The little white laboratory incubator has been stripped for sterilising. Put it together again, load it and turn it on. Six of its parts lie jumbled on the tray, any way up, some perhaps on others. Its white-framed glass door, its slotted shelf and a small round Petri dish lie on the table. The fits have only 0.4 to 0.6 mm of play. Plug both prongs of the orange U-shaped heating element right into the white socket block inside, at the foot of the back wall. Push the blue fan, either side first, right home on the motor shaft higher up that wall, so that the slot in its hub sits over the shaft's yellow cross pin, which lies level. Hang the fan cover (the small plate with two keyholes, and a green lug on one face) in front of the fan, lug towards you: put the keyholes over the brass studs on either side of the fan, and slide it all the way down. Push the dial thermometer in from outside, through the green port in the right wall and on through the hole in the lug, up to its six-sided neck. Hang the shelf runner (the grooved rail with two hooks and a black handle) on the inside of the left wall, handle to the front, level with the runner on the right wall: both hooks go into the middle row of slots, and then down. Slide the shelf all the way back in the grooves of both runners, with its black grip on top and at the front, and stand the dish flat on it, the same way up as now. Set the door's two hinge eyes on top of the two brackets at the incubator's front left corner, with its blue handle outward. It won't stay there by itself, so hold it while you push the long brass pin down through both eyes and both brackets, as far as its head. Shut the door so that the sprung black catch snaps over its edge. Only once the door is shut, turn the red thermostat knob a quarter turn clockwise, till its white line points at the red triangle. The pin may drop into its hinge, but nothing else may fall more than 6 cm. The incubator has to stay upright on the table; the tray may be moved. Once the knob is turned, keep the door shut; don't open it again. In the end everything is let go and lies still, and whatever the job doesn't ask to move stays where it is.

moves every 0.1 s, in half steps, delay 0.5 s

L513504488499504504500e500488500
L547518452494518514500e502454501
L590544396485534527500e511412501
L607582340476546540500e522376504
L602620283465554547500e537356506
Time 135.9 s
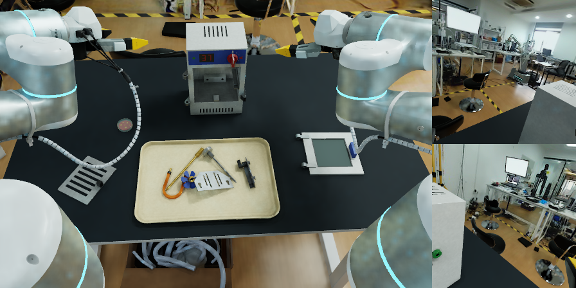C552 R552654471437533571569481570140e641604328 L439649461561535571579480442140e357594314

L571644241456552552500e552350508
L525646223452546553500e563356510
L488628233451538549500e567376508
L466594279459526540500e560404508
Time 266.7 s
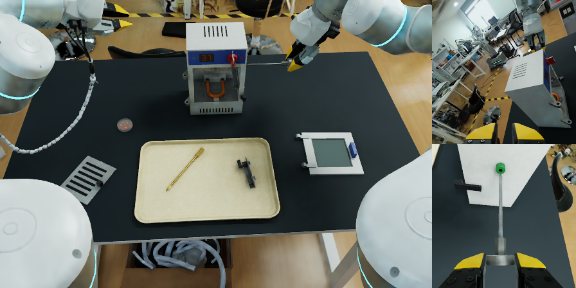C552 R553677465456589513495483598032e619563349 L444627446560549562531558424016e357571300

R495500497
R496500499
hold
R498500501
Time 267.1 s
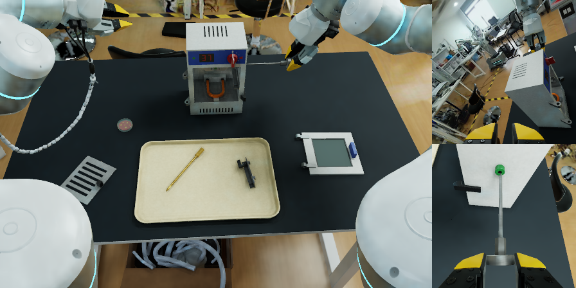C552 R552676466456589513495483598032e619563349 L444627446560549562531558424016e357571300

hold
R498500501
R496500501
R496500499
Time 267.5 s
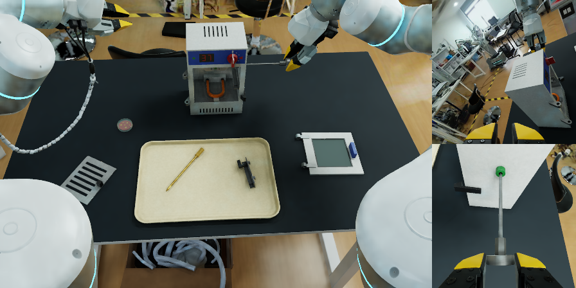C552 R551677465456589513494483598032e619563350 L444627446560549562531558424016e357571300

R496500499
hold
R496500499
hold
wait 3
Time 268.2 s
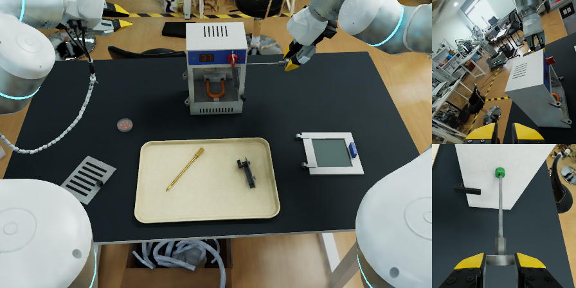C552 R551677465456589513495483598032e618563350 L444627446560549562531558424016e357571300

R496500499
R494500500
R489500499
R489500499
R489500499
R490500501
R490500501
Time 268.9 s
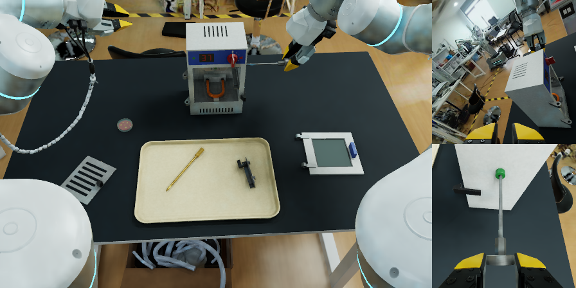C552 R550677465456589513495483598032e618563350 L444627446560549562531558424016e357571300

R490500501
R496500499
R496500499
R494500500
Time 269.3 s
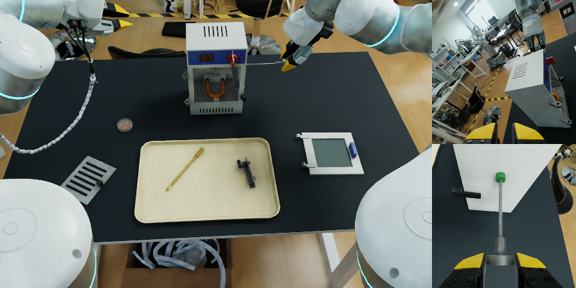C552 R548677465456589513495483598032e617563351 L444627446560549562531558424016e357571300

R494500500
R494500500
R494500500
R494500500
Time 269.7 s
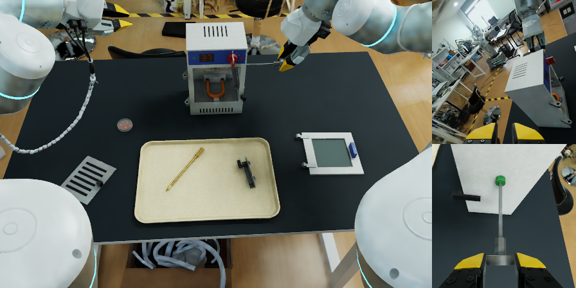C552 R547677465456589513494483598032e617563351 L444627446560549562531558424016e357571300

R494500500
R494500500
R494500500
R494500500
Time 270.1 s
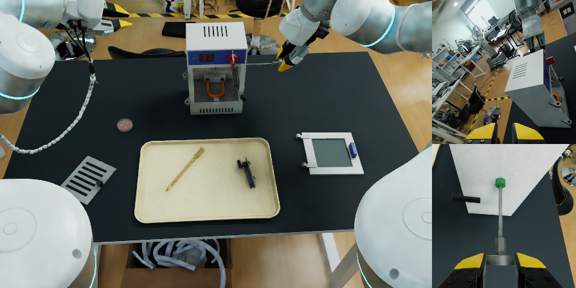C552 R546677465456589513495483598032e616563352 L444627446560549562531558424016e357571300

R494500500
R496500499
hold
hold
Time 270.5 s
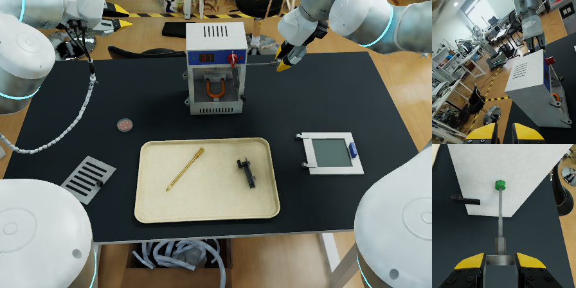C552 R544677465456589513495483598032e616562352 L444627446560549562531558424016e357571300

hold
hold
R496500499
R492500500
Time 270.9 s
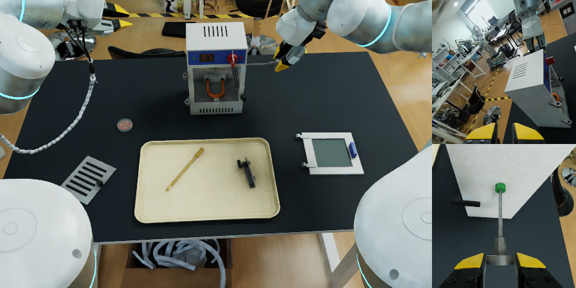C552 R543677465456589513494483598032e616562352 L444627446560549562531558424016e357571300

R489500499
R489500499
R492500500
R490500501
R490500501
R491500498
R491500498
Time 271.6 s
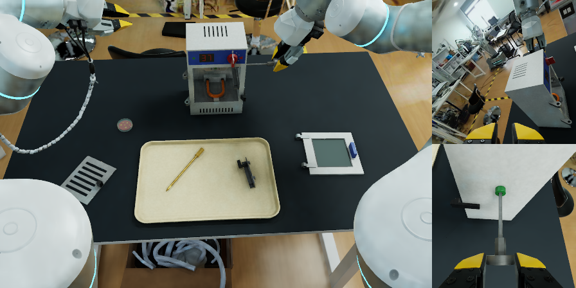C552 R542677465456589513495483598032e615562353 L444627446560549562531558424016e357571300

R489500499
R487500499
R487500499
R489500499
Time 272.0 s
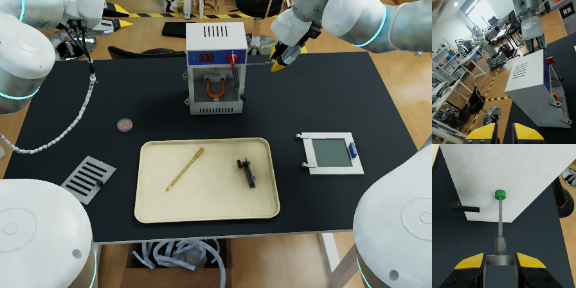C552 R540677465456589513495483598032e614562353 L444627446560549562531558424016e357571300

R489500499
R489500499
R487500499
R487500499
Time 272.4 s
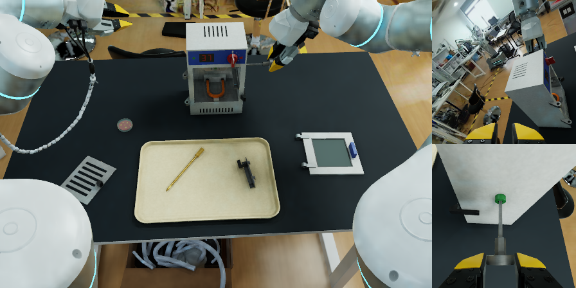C552 R538677465456589513495483598032e614562354 L444627446560549562531558424016e357571300

R487500499
R487500499
R489500499
R489500499
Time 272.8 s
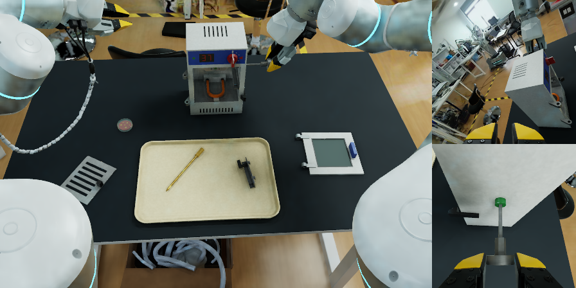C552 R537677465456589513495483598032e613562354 L444627446560549562531558424016e357571300

R489500499
R487500499
R487500499
R491500498
